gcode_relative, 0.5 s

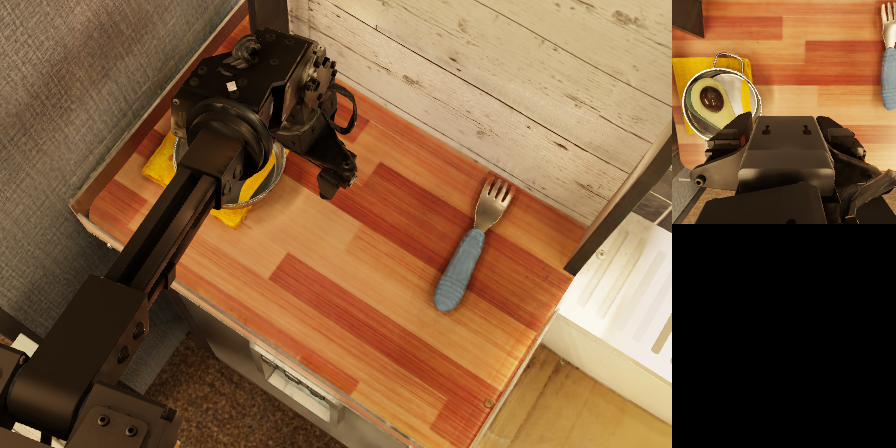R 300 85 124, 7 1 -100, 3 -100 -1, 52. Camera 86 -103 768, 28 20 -94, 58 -81 0

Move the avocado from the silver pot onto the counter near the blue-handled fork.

G91 G1 X5.1 Y23.8 Z-3.1 A4.6 B2.2 C14.4 S51.8
